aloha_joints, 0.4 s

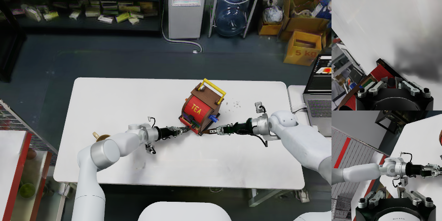R joints 47 37 -110 78 114 -31 -59, 500 -141 284, 3 92 -40, 44 -37 -82, 24. L joints 168 83 -58 -43 23 2 -44, 625 -85 28, 34 -85 -41, 48 53 -70, 17. Camera 48 -13 1338, 46 3 -89, 3 -100 -2
[2.934, 1.445, -1.019, -0.751, 0.409, 0.042, -0.776, 0.19, 0.818, 0.649, -1.927, 1.365, 1.994, -0.544, -1.036, 0.27]

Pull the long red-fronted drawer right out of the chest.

[2.947, 1.464, -1.024, -0.707, 0.405, 0.019, -0.773, 0.15, 0.818, 0.649, -1.927, 1.365, 1.994, -0.544, -1.036, 0.28]
